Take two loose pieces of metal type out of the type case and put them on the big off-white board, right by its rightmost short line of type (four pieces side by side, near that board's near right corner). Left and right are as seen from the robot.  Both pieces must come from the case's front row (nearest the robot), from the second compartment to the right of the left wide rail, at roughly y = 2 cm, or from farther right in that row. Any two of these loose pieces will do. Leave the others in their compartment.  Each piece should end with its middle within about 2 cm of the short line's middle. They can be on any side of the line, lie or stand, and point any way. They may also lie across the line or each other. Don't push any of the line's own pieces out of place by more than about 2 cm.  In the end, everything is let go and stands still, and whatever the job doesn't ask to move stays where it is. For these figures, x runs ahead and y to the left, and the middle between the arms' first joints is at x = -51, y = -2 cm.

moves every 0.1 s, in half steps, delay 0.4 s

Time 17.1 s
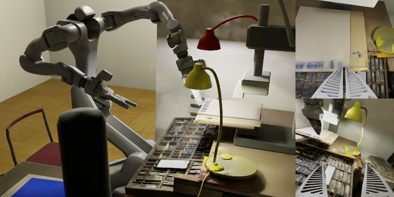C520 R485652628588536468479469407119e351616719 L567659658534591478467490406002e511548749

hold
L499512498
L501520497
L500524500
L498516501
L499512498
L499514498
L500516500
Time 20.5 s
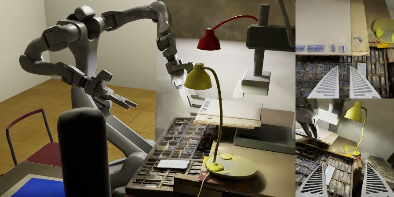C520 R485652628588536468479469407119e351616719 L551667665534591477466489407029e514549759

L456554531498500505500e506510515
L476528515
L478526515497502503500
L468544523498502505500
L459558532498502507500
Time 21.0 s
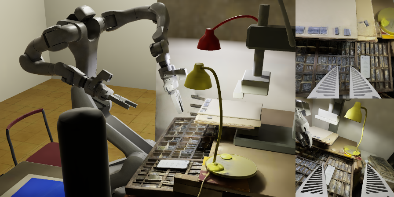C520 R485652628588536468479469407119e351616719 L542677672531592477466488407029e516552763

L475534518
L475534518498500505500
L469546520e505518507
L460560530498500507500e507526506
L475532514
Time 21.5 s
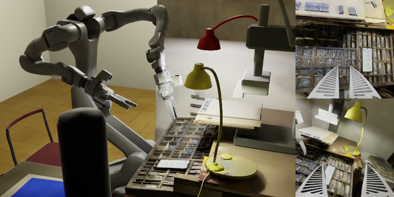C520 R485652628588536468479469407119e351616719 L536686676527593475465485408029e517555766

L478534515498502505500
L471550519
L462564529498500507500
L474536516
L478538517500500504500
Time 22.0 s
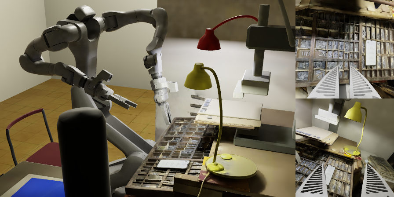C520 R485652628588536468479469407119e351616719 L528697681523593472464482409029e519561768

L475552518497502503500
L467566525498502505500
L478538515
L483540511500500504500
L485556510
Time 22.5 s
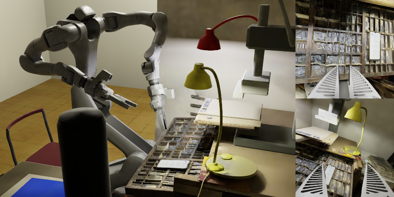C520 R485652628588536468479469407119e351616719 L523708686520593471464479409029e520568769

L479566518
L483542511e500540504
L496536501e500534504
L506540498
L504538499
